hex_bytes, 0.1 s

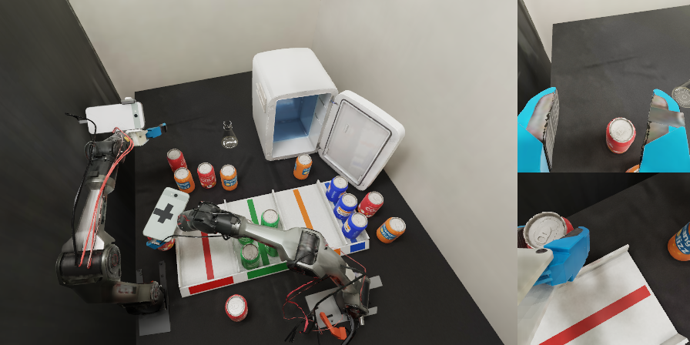R -325 840 317, -69 70 20, 28 1 96, 68. L -370 671 637, -9 57 82, 100 1 9, 74. Camera 971, 1 83 56, 100 -2 0

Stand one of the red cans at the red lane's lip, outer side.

80B7FF80580C8017F68D08008008008008008002FD
